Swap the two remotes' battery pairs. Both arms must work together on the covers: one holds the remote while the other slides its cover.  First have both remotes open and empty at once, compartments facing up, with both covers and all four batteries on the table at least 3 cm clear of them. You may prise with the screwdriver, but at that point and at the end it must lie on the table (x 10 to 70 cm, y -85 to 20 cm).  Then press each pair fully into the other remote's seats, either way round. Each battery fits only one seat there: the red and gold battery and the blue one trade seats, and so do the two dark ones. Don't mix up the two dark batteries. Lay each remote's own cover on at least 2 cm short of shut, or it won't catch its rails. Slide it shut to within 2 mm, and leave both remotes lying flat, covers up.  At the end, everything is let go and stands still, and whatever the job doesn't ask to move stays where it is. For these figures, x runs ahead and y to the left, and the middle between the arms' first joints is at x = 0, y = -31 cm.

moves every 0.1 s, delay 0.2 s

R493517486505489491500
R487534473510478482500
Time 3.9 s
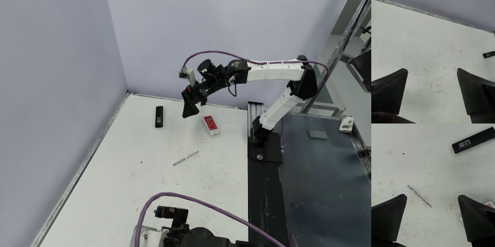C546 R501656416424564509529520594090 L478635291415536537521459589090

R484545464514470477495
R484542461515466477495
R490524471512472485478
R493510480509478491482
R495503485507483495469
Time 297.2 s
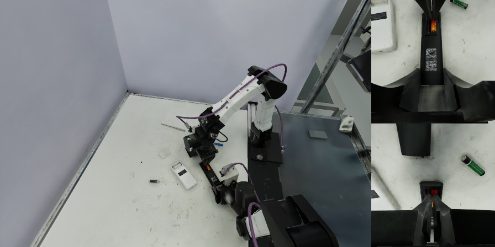C546 R522705381494598519591498540000 L533705356461538584591499542040

R500499500 L501530478486497497490
L501530478486497497490
R505507503502500497500 L500530478486497497490
R509513505503500495500 L500530478486497497490
R512518507504500494500 L501530478486498497490
R512518507504500494500 L501530478486498497490
R515522509505500493500 L501530478486497497490
R516525510505500492500 L501530478486497497490
R518527511506500491500 L500530478486497497490
R520530512507500490500 L500530478486497497490
R522532513507500489500 L501530478486498497490
R524534514508500488500 L501530478486498497490
R525536515508500488500 L501530478486497497490
R525536515508500488500 L501530478486497497490
R525535515508500488500 L500530478486497497490
R525535515508500488500 L500530478486498497490
R525534515508500488500 L501530478486498497490
R524534515508500489500 L501530478486497497490
R524533515508500489500 L501530478486498497490
R524533515508500489500 L500530478486497497490
R524534515508500489500 L501530478486497497490
R524534515508500488500 L501530478486498497490
R525534515508500488500 L500530478486497497490
R524534515508500489500 L500530478486497497490
R513512508504500494500 L500530478486497497490
R502490501500500500500 L501530478486498497490
R500478500500499500500 L501530478486498497490
R497465499 L500530478486497497490
R476463491501487503514 L501530478486497497490
R457467484501476505508 L501530478486498497490
R444480480503466506510 L500530478486497497490
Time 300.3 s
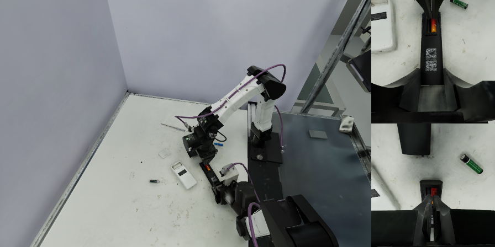C546 R520700380494598519591498542000 L533705356461538584591499542040

R439496479506461504500 L500530478486497497490
R438504479507458503508 L501530478486498497490
R434502477506456506506 L501530478486498497490
R431498474505455508510 L501530478486497497490
R429497473505454509506 L501530478486497497490
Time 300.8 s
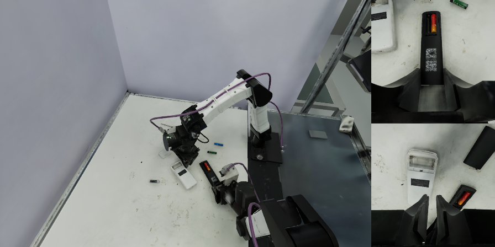C546 R496696372481597515566501575016 L533705356461538584591499542040

R427498472505454509510 L500530478486497497490
R428499471504453509506 L500530478486498497490
R447510476503462506506 L501530478486498497490
R468520482502471503500 L501530478486497497490
R489518489501482500500 L501530478486498497490
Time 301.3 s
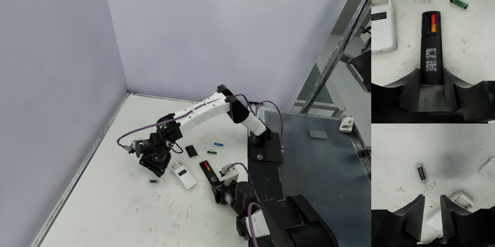C546 R468697363464593506518501598027 L533705356461538584591499542040

R493510490499489500500 L500530478486497497490
R492502490497494502500 L501530478486497497490
R492499489496496503500 L501530478486497497490
R492498489496497503500 L500530478486497497490
R492499489496498503500 L500530478486497497490
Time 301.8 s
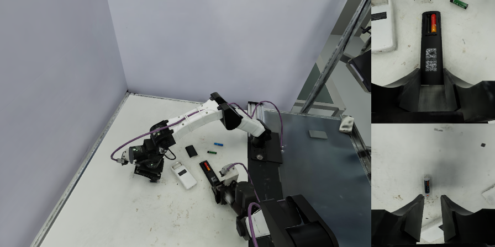C546 R467701363466594505507497600028 L533705356461538584591499542040

R492499489496498503500 L500530478486497497490
R493499489496498503500 L501530478486498497490
R493499489496498503500 L501530478486498497490
R493499489496498503500 L500530478486497497490
R493499489495498503500 L501530478486497497490
R493499490496499502500 L501530478486498497490
R494499491496499502500 L500530478486497497490
R495499492497499502500 L501530478486497497490
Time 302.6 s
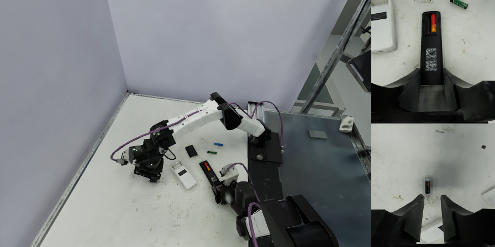C546 R467701363464593504507498600028 L533705356461538584591499542040

R495499492497499501500 L501530478486498497490
R495499493497499501500 L501530478486498497490
R495499493497499501500 L500530478486497497490
R497500494497499501500 L500530478486497497490
R497500493497499501500 L500530478486497497490
R497500493497499501500 L501530478486498497490
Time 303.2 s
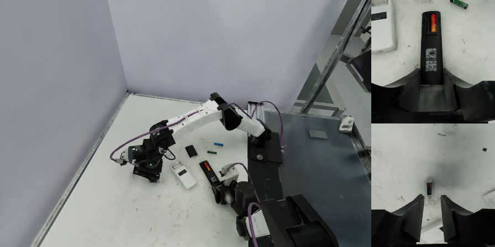C546 R466700362464593503506499600028 L533705356461538584591499542040

R497500493 L501530478486498497490
R497500493 L501530478486498497490
R497500494 L501530478486497497490
R497500494 L501530478486497497490
R497500496 L500530478486497497490
R498501497 L500530478486498497490
R498501497 L501530478486498497490
R498501498 L501530478486497497490
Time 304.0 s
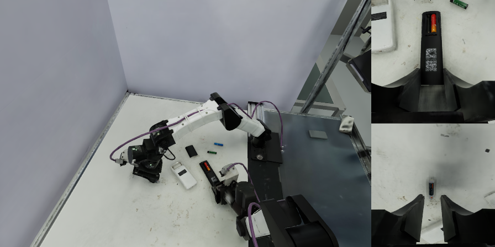C546 R465700361463593501506501600028 L533705356461538584591499542040

R499501498 L501530478486498497490
R499501498 L500530478486497497490
R499504498 L501530478486497497490
R499507498500501499500 L501530478486498497490
R499508498 L501530478486498497490
R500511498 L501530478486498497490
R499511498501501498500 L500530478486497497490
R499507498 L501530478486497497490
R499508498500501498500 L501530478486497497490
R501508499 L501530478486498497490
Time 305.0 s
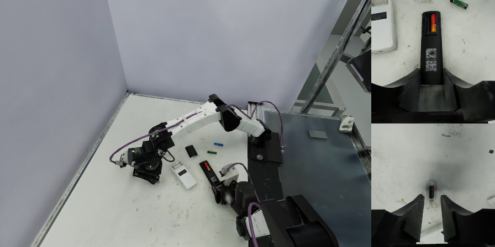C546 R465703361465594502506500600028 L533705356461538584591499542040

R501506499 L500530478486498497490
R502507500501501498500 L501530478486497497490
R503508500501501497500 L501530478486497497490
R503509500501501497500 L501530478486498497490
R503510500501501497500 L500530478486498497490
